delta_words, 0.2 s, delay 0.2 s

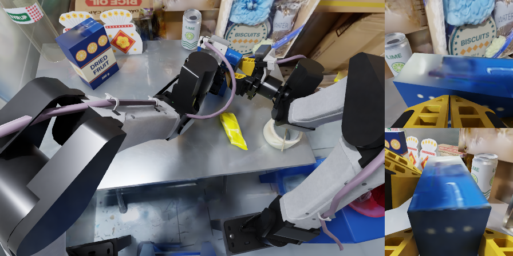R 159 439 389, -80 11 59, 60 0 80, 47. L 90 413 391, 36 24 90, 92 5 -38, 0. Camera 551, 8 91 41, 100 -9 0

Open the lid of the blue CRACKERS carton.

R left 25 down 1 near 23 ccw 9 tipleft 1 close 10 L right 1 up 32 near 11 tipaway 4 cw 2 tipright 4
